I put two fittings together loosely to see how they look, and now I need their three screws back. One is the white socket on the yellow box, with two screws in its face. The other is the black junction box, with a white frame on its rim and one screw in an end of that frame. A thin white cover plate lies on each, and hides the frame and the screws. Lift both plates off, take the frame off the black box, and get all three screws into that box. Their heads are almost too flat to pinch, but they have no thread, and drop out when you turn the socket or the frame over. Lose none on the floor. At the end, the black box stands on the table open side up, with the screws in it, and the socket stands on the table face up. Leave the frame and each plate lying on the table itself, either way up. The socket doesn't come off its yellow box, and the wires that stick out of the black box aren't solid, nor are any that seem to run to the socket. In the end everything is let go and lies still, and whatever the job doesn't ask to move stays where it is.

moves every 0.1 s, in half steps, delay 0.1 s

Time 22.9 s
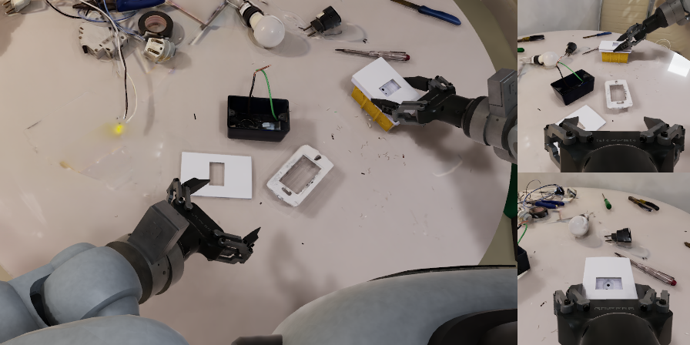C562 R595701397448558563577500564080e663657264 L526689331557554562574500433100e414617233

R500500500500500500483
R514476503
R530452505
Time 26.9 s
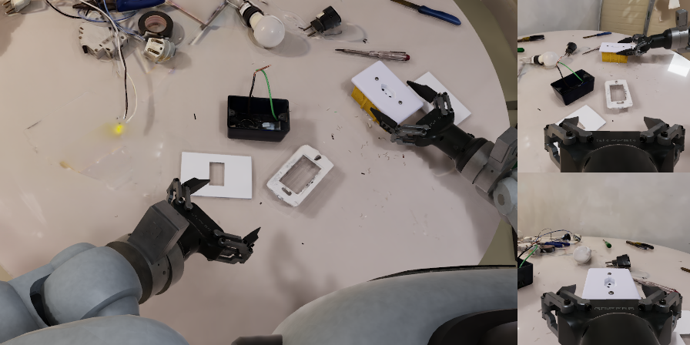C562 R596701395437521575576499565101e655663253 L526689331556554562574500433101e414617233

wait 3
R500500500498500500460
R500500500500500500460
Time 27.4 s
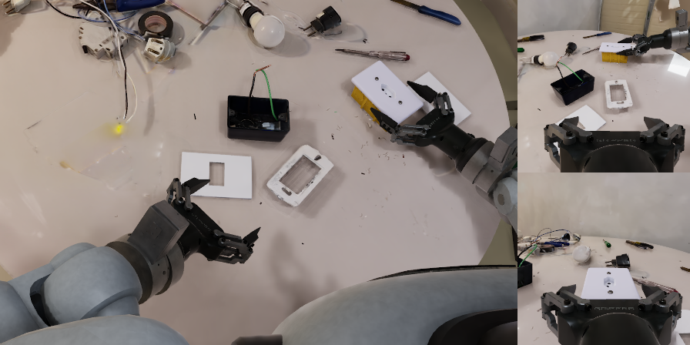C562 R596702395437522574576500565091e655663253 L526689331556554562574500433101e414617233

R498496500500500500469
R500498500500500500481
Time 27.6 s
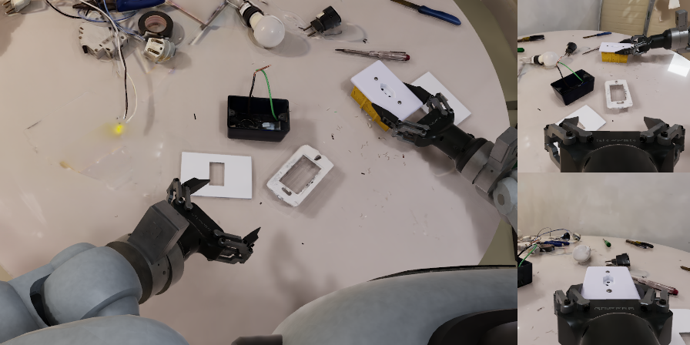C562 R596702395437522575576500565079e655663253 L526689331557554562574500433101e414617233

R498498500500500502481
R500500500500500500481
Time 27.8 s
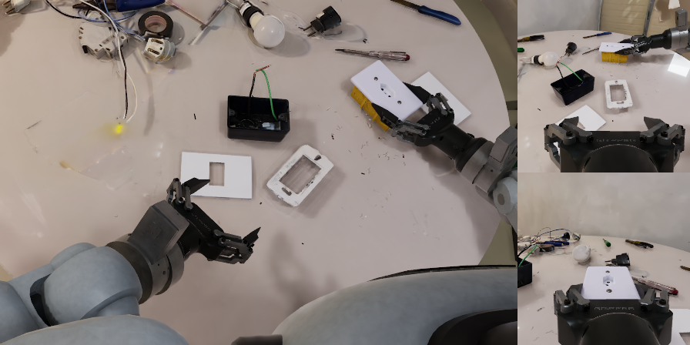C562 R595701395437522575576500565079e655663253 L526689331556554562574500433101e414617233

R492474499502498498490
R484446498504496496490
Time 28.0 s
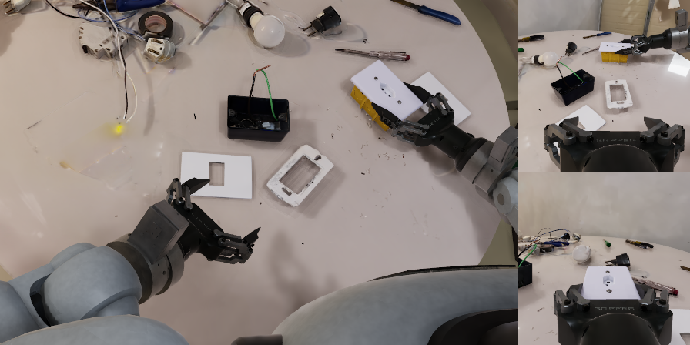C562 R595700395437522574576500565079e656662253 L526689331556554562574500433101e414617233

R441440492522482482490
R399450485535468470490
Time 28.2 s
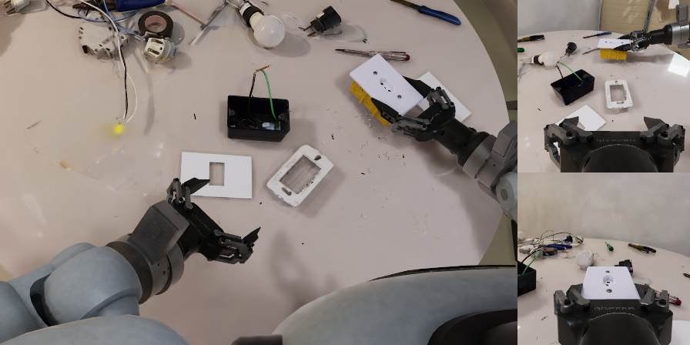C562 R587694394433521571570486570079e657662255 L526689331556554562574500433101e414617233

R375458483537464470490
R377454485541466472490
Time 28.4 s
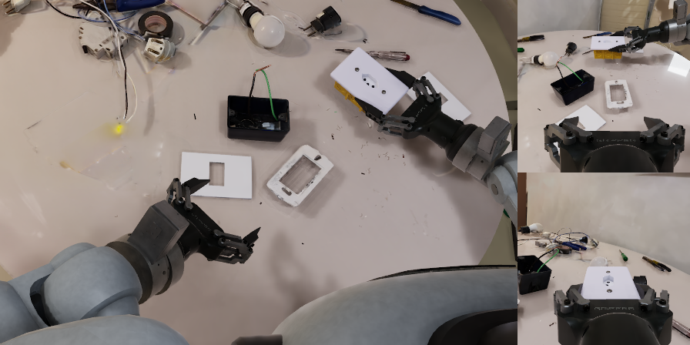C562 R578691393427520566560472575079e657662258 L526689331556554562574500433101e414617233

R377456485543466474490
R375456485543466476490
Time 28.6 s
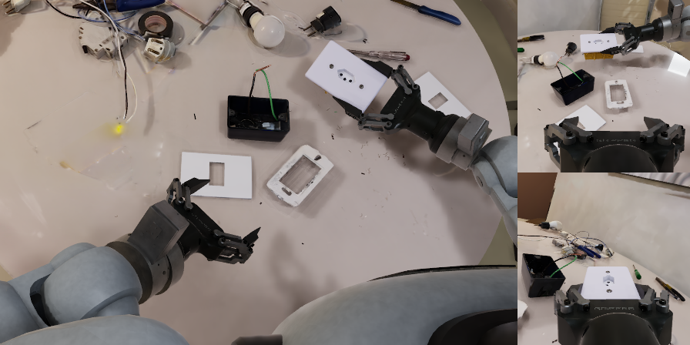C562 R565687391422518559547455576079e656662263 L526689331556554562574500433101e414617233

R375470485545466477490e460522554
R373484484547466479490e448526555
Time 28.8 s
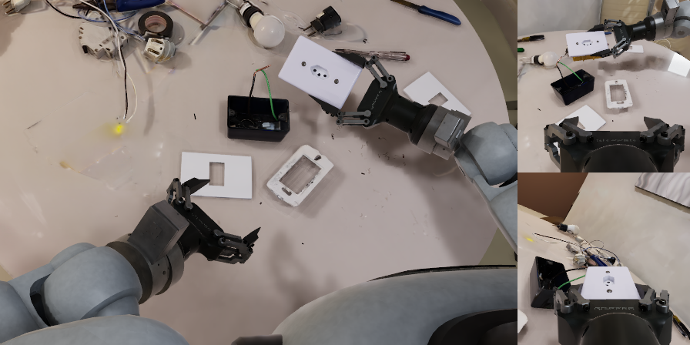C562 R553684389416517552532438571079e652664269 L526689331556554562574500433101e414617233

R397496487536474486490
R424500492527480491490
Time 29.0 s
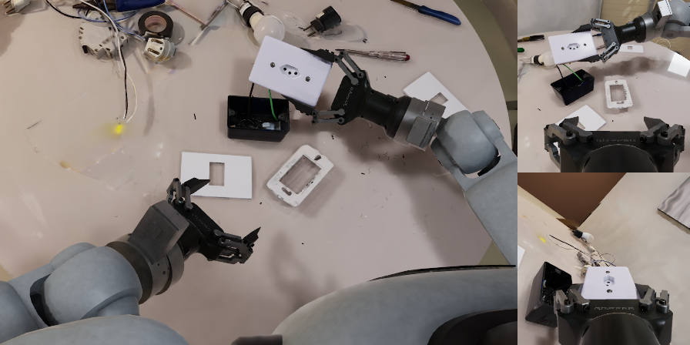C562 R539684387411515544518424563079e647667274 L526689331556554562574500433101e414617233

R464500498515490496490
R488498503
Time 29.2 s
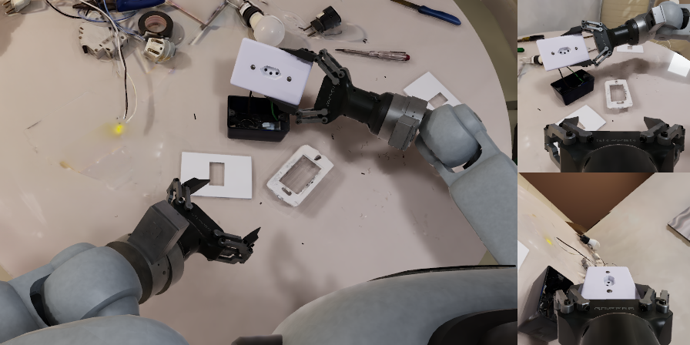C562 R536684386410514542516422561079e646667276 L526689331556554562574500433101e414617233

hold
hold
